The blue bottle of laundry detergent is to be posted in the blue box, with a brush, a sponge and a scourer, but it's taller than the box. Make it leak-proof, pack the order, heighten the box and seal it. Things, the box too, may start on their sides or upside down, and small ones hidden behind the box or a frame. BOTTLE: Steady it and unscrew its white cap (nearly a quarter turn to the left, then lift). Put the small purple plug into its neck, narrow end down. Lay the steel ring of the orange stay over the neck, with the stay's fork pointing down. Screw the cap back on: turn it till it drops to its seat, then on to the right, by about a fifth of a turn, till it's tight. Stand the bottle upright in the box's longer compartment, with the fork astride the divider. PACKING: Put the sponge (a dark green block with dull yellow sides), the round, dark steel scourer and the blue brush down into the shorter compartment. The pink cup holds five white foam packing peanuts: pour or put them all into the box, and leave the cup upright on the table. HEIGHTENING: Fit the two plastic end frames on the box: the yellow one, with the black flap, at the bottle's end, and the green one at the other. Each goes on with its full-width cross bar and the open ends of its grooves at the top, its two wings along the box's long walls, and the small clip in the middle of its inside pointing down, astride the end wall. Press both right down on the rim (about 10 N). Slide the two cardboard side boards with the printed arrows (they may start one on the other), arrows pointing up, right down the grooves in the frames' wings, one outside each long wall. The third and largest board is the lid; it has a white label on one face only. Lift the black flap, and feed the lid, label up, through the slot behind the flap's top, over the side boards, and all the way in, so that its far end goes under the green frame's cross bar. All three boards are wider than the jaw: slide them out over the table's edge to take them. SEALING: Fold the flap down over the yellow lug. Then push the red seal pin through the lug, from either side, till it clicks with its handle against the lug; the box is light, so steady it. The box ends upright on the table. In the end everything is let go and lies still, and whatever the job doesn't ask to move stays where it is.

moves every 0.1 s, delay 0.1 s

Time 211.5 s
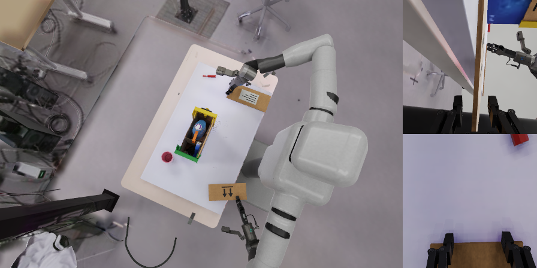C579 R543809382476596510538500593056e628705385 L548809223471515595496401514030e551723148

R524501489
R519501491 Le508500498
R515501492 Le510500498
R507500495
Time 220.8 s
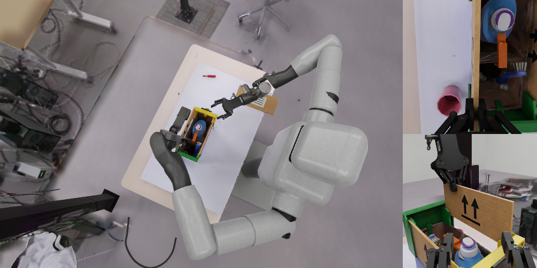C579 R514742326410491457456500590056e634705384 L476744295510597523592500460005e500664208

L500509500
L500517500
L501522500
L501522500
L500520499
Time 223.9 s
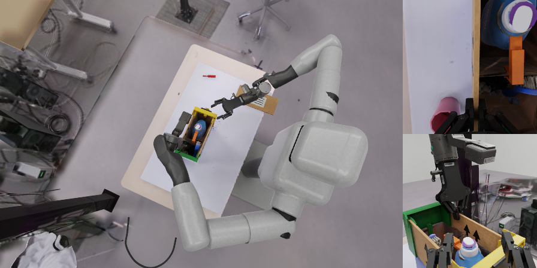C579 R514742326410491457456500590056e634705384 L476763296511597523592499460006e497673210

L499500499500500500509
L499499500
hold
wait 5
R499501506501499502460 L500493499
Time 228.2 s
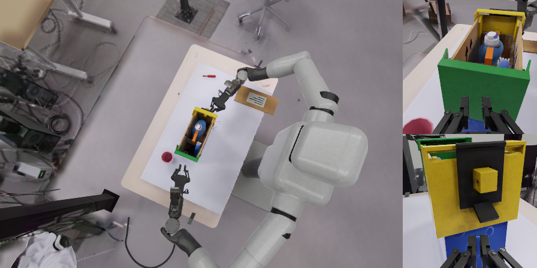C579 R510779336438499421421500562005e611727379 L477758265513518598599500486016e517698160

R486497495501497500500
R490499491
R490500490
R494499494
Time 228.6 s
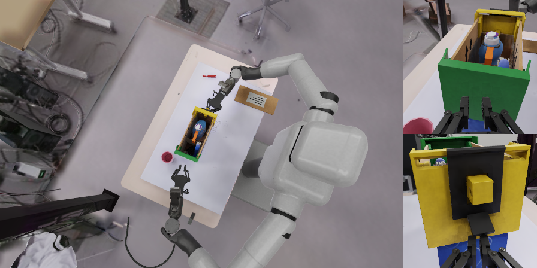C579 R506779333440500420420500560005e606728378 L477758265513518598599500486016e517698160

R498498498
R500497505
R502495510
R503494515
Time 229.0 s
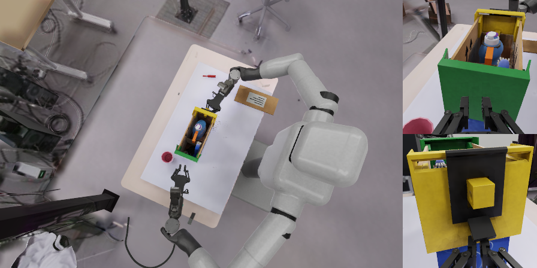C579 R506778334441500419419500559005e606728378 L477758265513518598599500486016e517698160

R503493516
R503494516
R501495511
R503491514503500499500
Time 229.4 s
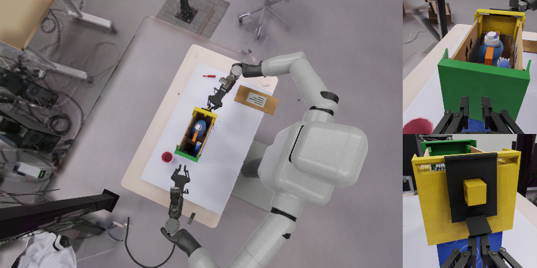C579 R508776338441500419419500559005e608726380 L477758265513518598599500486016e517698160

R506486520505500497500
R507478524507500496500
R506475521508500495500
R504470517509500495500
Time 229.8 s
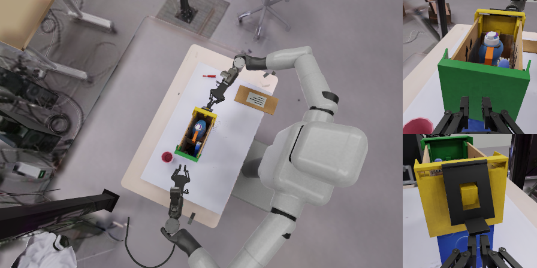C579 R511770347441512420419501559005e613718383 L477758265513518598599500486016e517698160

R503467513509500495500
R502464508509500495500e521477505
R500463505509500495500e520480503
R497461499509500495500
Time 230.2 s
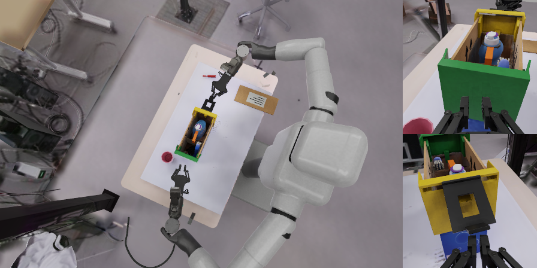C579 R513758351443528423420501559005e621708386 L477758265513518598599500486016e517698160

R496461495510500495500
R494463489510499496500
R493465485509499496500
R492470481509499495500
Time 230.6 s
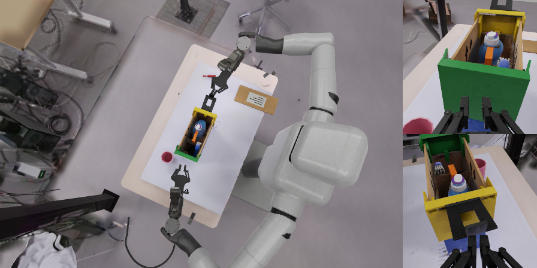C579 R511746348447544428420501560005e624702386 L477758265513518598599500486016e517698160

R492473479509499495500
R493481484506499498500
R495489491503499500500
R497496496
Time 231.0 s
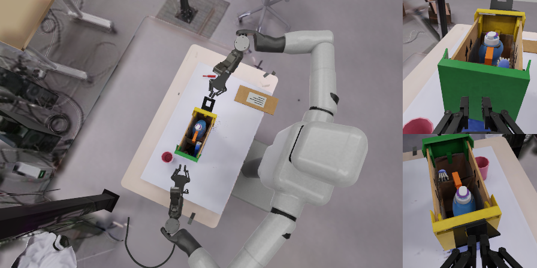C579 R509739342450553431419500559005e622700387 L477758265513518598599500486016e517698160

R497496496501500500500
R498496496502500499500
R498496496
R498496495
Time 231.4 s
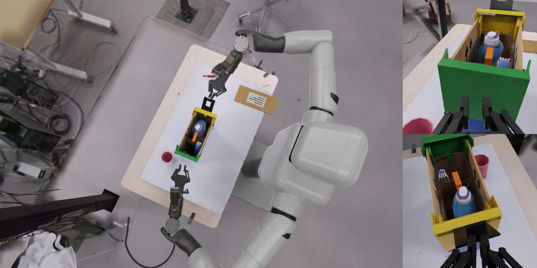C579 R509738341451555432419501559005e621700387 L477758265513518598599500486016e517698160

R497496495501500500500
R497496495502500499500
R498496495
R498496496
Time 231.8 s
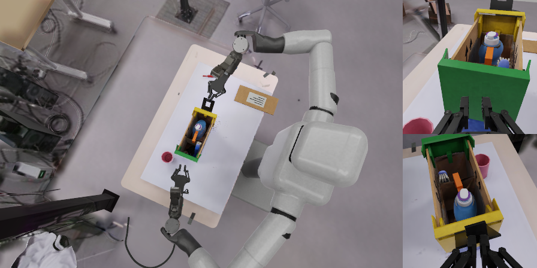C579 R508737339451556433420500559005e620700387 L477758265513518598599500486016e517698160

R498496496501500500500
R498496496
R498497497e497504500
R498498499e498505500
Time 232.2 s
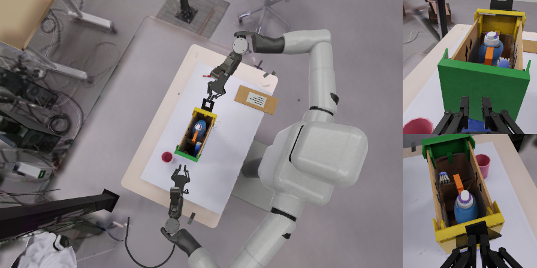C579 R508737339451557434420500560005e619700387 L477758265513518598599500486016e517698160

hold
hold
hold
hold
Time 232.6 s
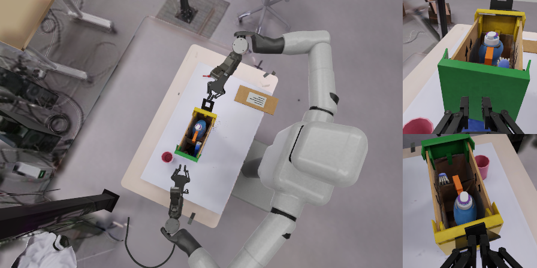C579 R507736338451557434420500559005e619701387 L477758265513518598599500486016e517698160

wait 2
R503500507501500500531
R506500514501500500531
R508501520501501501521
R510503522501501502505
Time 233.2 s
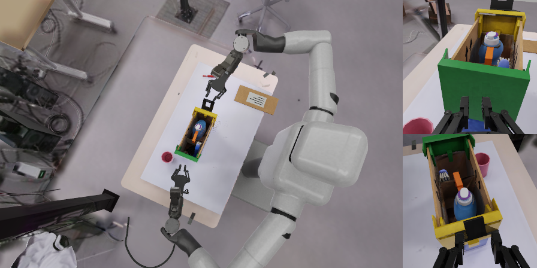C579 R509736342451557434419499559035e622700387 L477758265513518598599500486016e517698160

R513509513502502506500
R513514504504503510500
R523525493506503517500
R530534489509505524500
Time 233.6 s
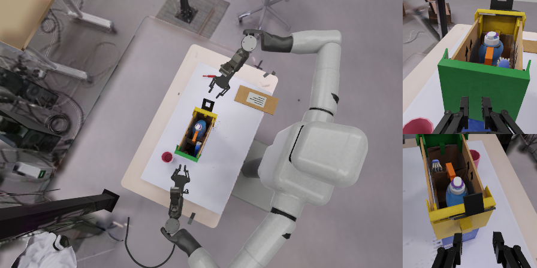C579 R514741346438551440424480561036e633697384 L477758265513518598599500486016e517698160

R539541486509506525500
R541541482509505526500
R541543483508505526500
R540542483507505526500
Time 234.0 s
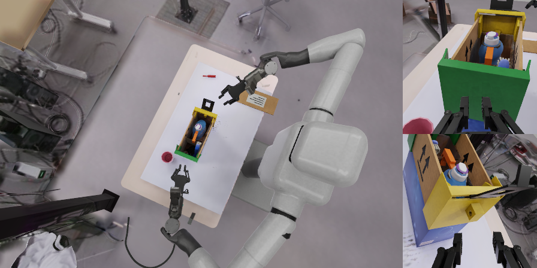C579 R527755341417529453446442560036e645691380 L477758265513518598599500486016e517698160

R541543485508506528500
R541543486509506529500
R533531487505504521500e482533506
R543533487508507520500e486538501
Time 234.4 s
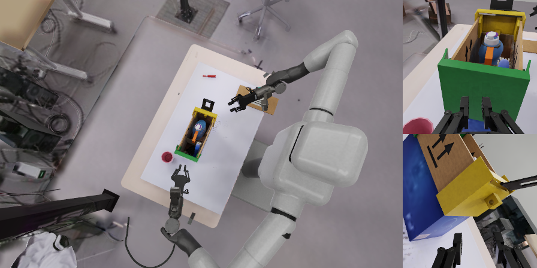C579 R539768337408503461474421555036e642699381 L477758265513518598599500486016e517698160

R549540491511513518500
R556538497512519507500
R560533500511523498500
R558523505509525491500
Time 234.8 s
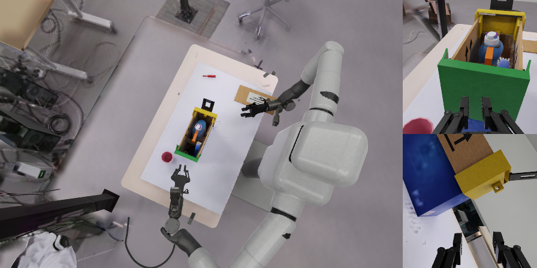C579 R559781336401494484499409542036e642712379 L477758265513518598599500486016e517698160

R557517509508528487500
R561514513508532483500e559491464
R567514515509535481500e566488452
R573515518510537479500e567485441
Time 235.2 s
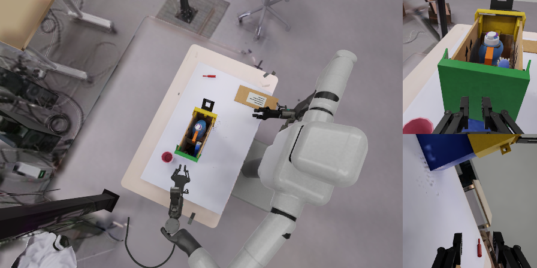C579 R576787338402508516498406535036e658712367 L477758265513518598599500486016e517698160

R576515520511538478500e564483433
R571514518510535479500e552484432
R557511513507529484500
R540507509505522489500
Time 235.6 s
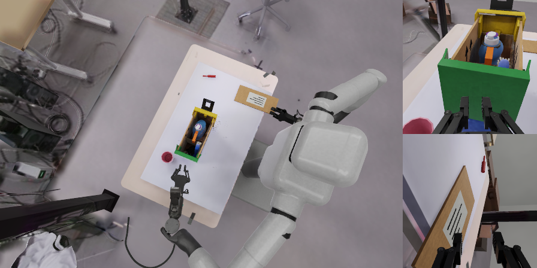C579 R603793345426528561485405526036e677709344 L477758265513518598599500486016e517698160

R531505506504517492500e517494454
R521503505503511494500e512494462
R515503504503507496500
R506501503502503498500
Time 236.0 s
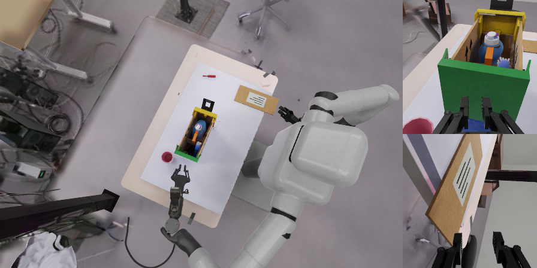C579 R612795347440531574481405525036e683707330 L477758265513518598599500486016e517698160

R502500501
Re501498496
hold
hold
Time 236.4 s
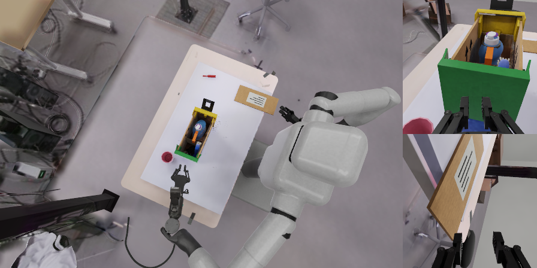C579 R613795347441531575480405524036e683707328 L477758265513518598599500486016e517698160

hold
hold
R499507501501500502494
R499514501502500502494
R500525501504500503500e497523471
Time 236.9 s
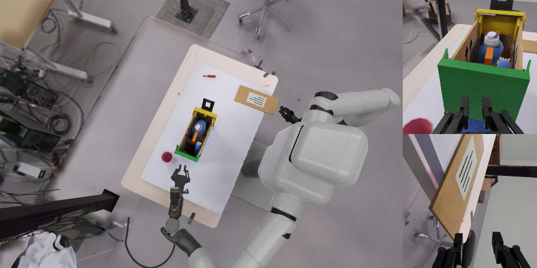C579 R613797347441529575482404523031e682710324 L477758265513518598599500486016e517698160

R499532501505500504500e494531463
R501531505505501503500
R498524507505500503500
R493513510505500503500e492518481
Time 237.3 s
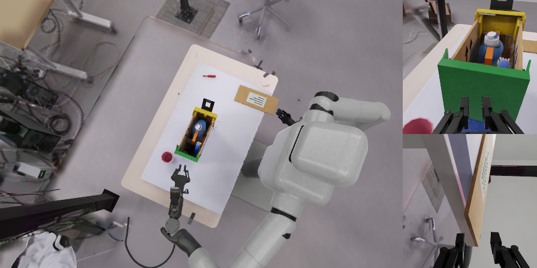C579 R612808348439521577487402517031e680719315 L477758265513518598599500486016e517698160

R490506513504500503500e494511480
R491501517504501502500
R489500518504500502500
R490500513503500502500
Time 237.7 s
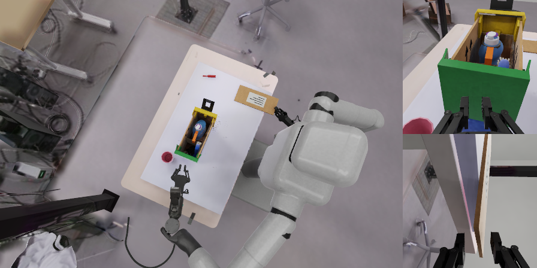C579 R608810353439515577491401512031e678724310 L477758265513518598599500486016e517698160

R493500509e497503485
R497500504e499500484
R503500503
hold
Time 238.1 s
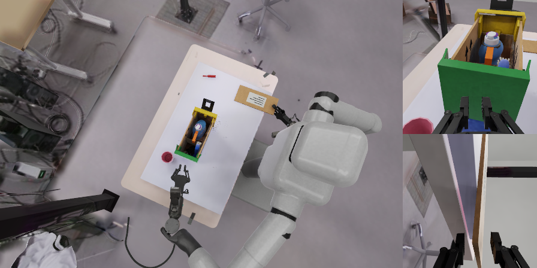C579 R606810355438514578491401511031e677726307 L477758265513518598599500486016e517698160

hold
hold
R500500500500500500470
R500499500500500500470
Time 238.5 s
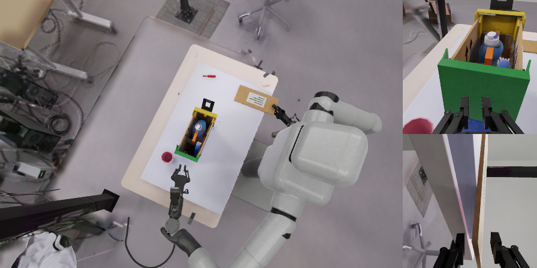C579 R606810355438514578491401511018e677725307 L477758265513518598599500486016e517698160

R500496500500500500482
R501493500500500499494e502492487
R501489500500500499494e504488484
R502486501499501500494
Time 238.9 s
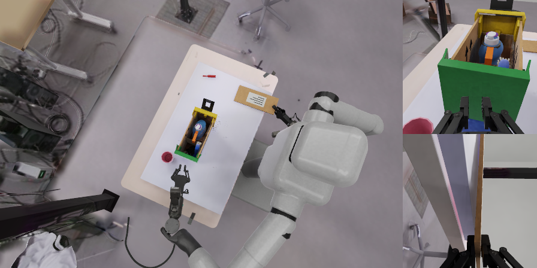C579 R606806355438513577492401510006e678723305 L477758265513518598599500486016e517698160

R502486501
R502487500
R501492500e502492492
R500497500e500497492
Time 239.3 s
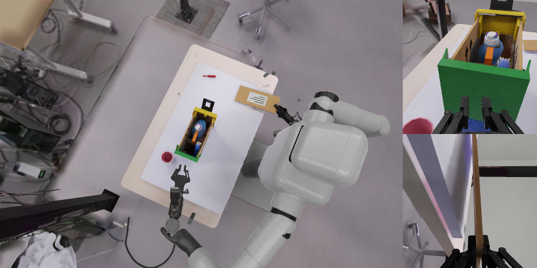C579 R606802355438514577491401511005e679719303 L477758265513518598599500486016e517698160

hold
hold
hold
R497493502
R493486503
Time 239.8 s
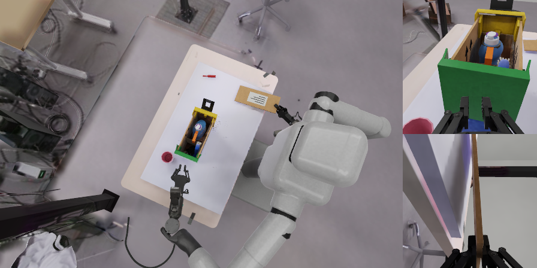C579 R606801355439514578491401511005e680717302 L477758265513518598599500486016e517698160

R486476507501499500496
R481469510501497501496
R477476514501493504496
R476486516501490505496e502501517
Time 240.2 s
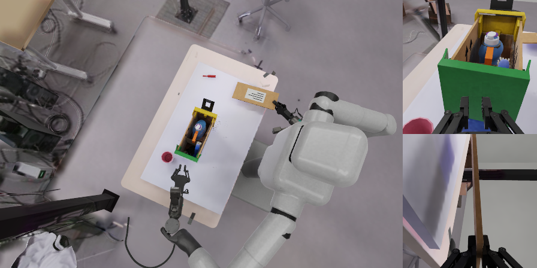C579 R599791359435513575493401510005e681714307 L477758265513518598599500486016e517698160

R465493525503483508496e498513533
R455494533504477511496
R449496541505473512496
R446496542505471513496
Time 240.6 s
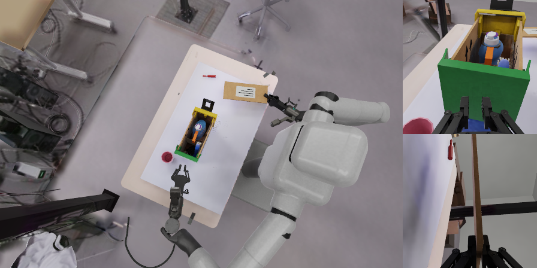C579 R583789370414500551505400508005e678720324 L477758265513518598599500486016e517698160

R445491542505470512496
R446486541506469510496
R449477534506469505496
R451471529506470501496e461504553
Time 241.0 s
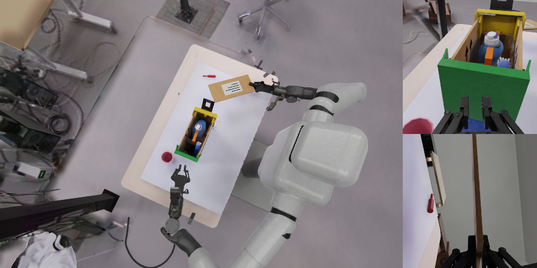C579 R561784384401486508515401507005e665728349 L477758265513518598599500486016e517698160

R455460521507470498496e465491548
R457452519508470495496
R462452514508473494496
R468457511507477494496
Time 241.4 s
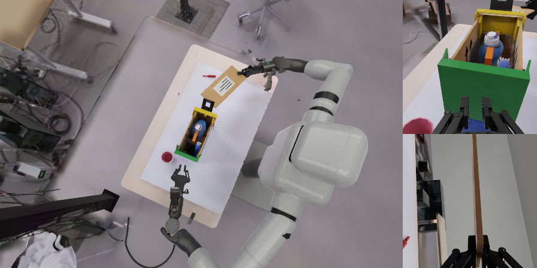C579 R544767390407493464506400504005e651724368 L477758265513518598599500486016e517698160

R476468507505483495496
R481473508504488497496
R486485499502493498496
R488490493
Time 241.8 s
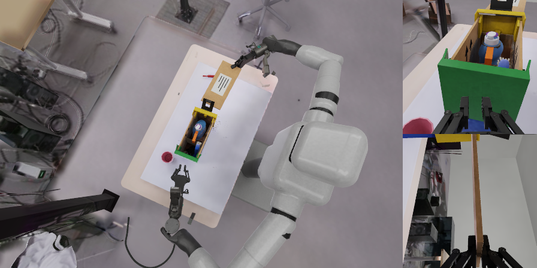C579 R536757391415501447500400499005e642720376 L477758265513518598599500486016e517698160

R493497487e501487506
R495498488e501484507
R498502492
R499501496
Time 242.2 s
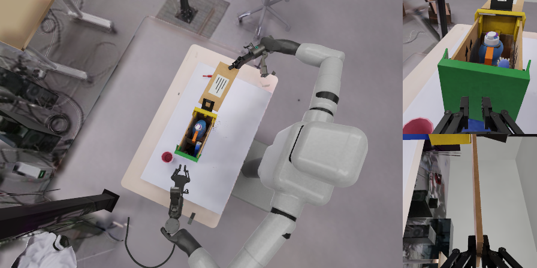C579 R534756386416501446499400500005e642717377 L477758265513518598599500486016e517698160

hold
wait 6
R499500499 L500501501
R499500497 L500502502
R498500496 L501503502
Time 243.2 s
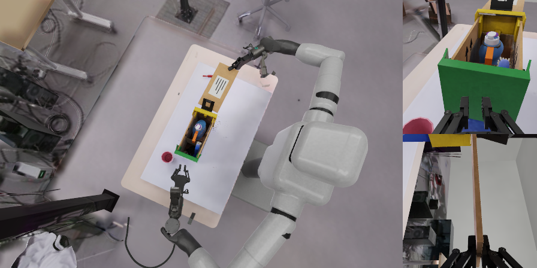C579 R533756386416500446500400499005e642717377 L477758265513518598599500487016e517698160

R499501496 L501504502
R499501497e500491503 L501504502
R499501497e499490504 L501504502
R500501497 L502505502
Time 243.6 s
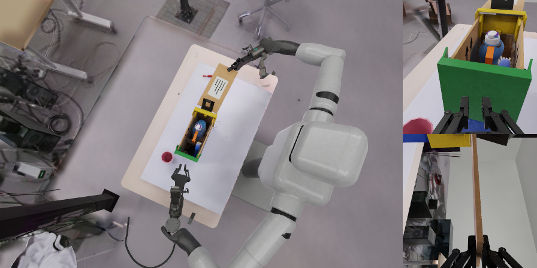C579 R532756385416501446500400499005e642715378 L477759266513517598599500487016e516699160

R499501497 L502505503
R499500498 L502505503
R499500497 L501505502
R500501497 L501505502
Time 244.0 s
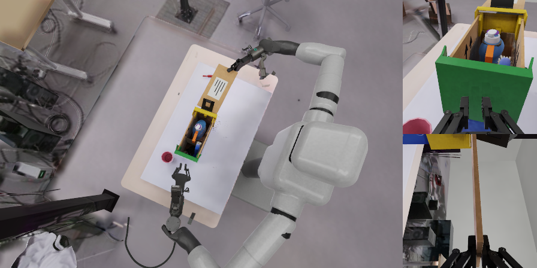C579 R532756384416500446500400499005e642714378 L478761267513518598599500487016e516699161

R500502497 L501505502
R500502498 L502505503
R500501498e499493503 L502505503
R500501498e499493503 L502505502
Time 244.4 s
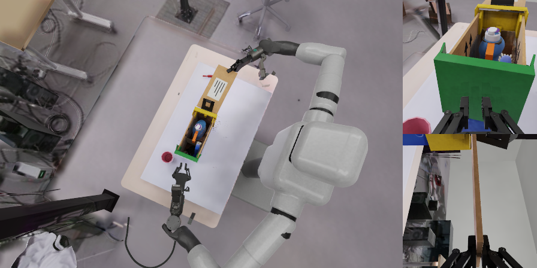C579 R532756383416501446500400499005e642714379 L478762268513518598599500487016e515700162

R500501497 L502505502
R499501498 L502505502
R500500499 L502505503500500500500
R501500499 L501505502
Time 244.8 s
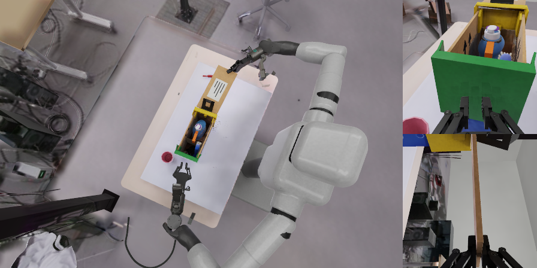C579 R532756382416501446500400499005e641712379 L478764268513517598599500487016e514700162

R502501499 L502505502
R502501499 L501505502
R502501499 L502505503
R502501498 L501505503
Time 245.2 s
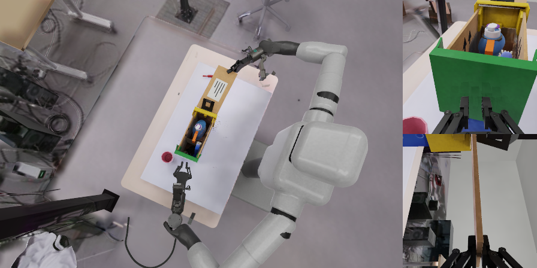C579 R532756382416501446500400499005e642712379 L479765269513517598599500487016e514701163

R502501498 L502505502500500500500
R502501498 L502505502
R501501498 L502505502
R500501498 L502505503
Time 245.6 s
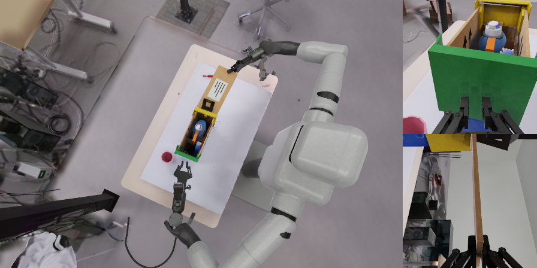C579 R532756382416501446500400499005e642711379 L479767270512517598599500487016e513702164

R500501498e498496502 L501505503
R500501497e498497502 L502505503
R499501497 L501503501
R497501497500498500496 L501502500
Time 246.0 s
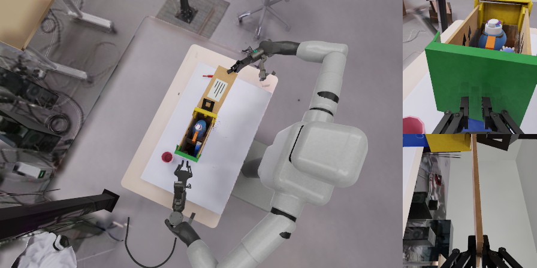C579 R532756382416501446500400499005e641711380 L479768271512517598599500487016e513702165

R497501498
R496500500500498500496
R496501500
R496501500
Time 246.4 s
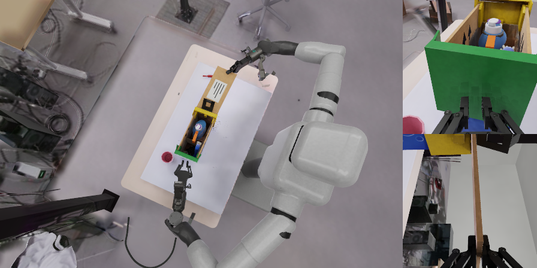C579 R530756381417501444500400499005e640713379 L479768271512517598599500487016e513702165

R496501501500499500496
R496501501
R496501500500499500496
R496501500
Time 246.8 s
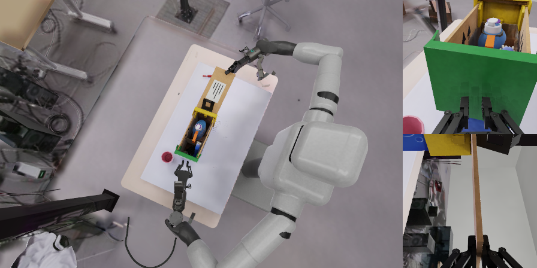C579 R529756381418501442500400499005e638715379 L480768271513517598599500487016e513702165

R496501500500499500496e493500503
R497501500e493498503
R498501500
R498501499500499500496
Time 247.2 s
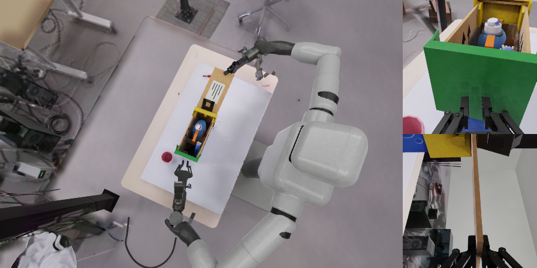C579 R528756380419501441500400499005e637715380 L480768271513517598599500487016e513702165

R497500498
R497501498
R498501498
R499501498e498496502
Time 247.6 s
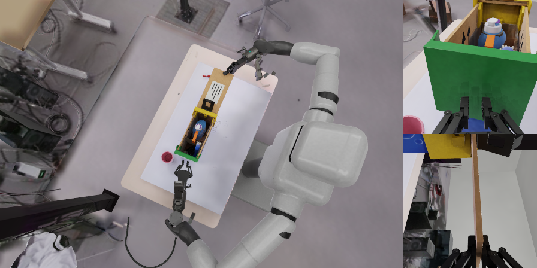C579 R527756379420501441500400499005e636716380 L480768271513517598599500487016e513702165

Re498496502
hold
hold
hold
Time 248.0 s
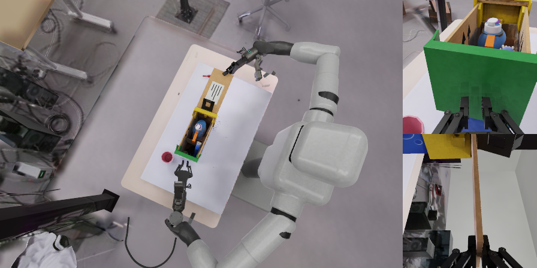C579 R527756379419501441500400499005e636715380 L480768271513517598599500487016e513702165

R498500495
R496500490
R494500485
R494501484
R493501479
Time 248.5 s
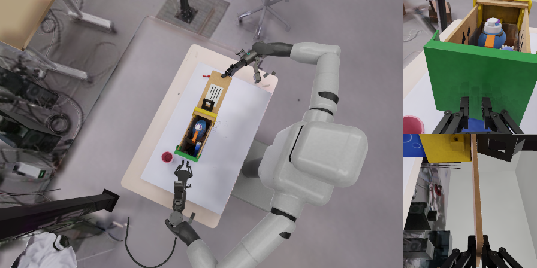C579 R524756374419501441500400499005e637714380 L480768271513517598599500487016e513702165

R491501474
R489501469
R489501467
R488501466
